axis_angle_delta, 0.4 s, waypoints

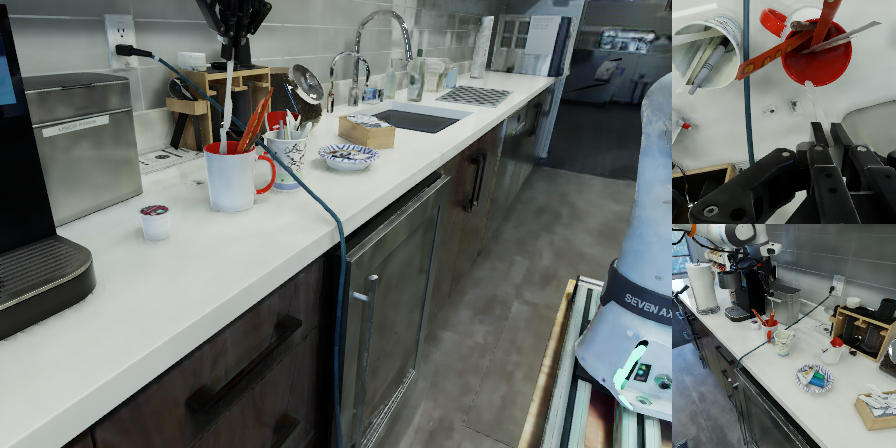R 673 47 272, 22 -4 -97, 18 98 0, 11. Camera 95 642 331, 47 -78 -41, -85 -53 5

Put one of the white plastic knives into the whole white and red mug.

position: 1.9 -0.1 -5.3; rotation: -0.07 1.00 -0.02 10.7; gripper: 0.0
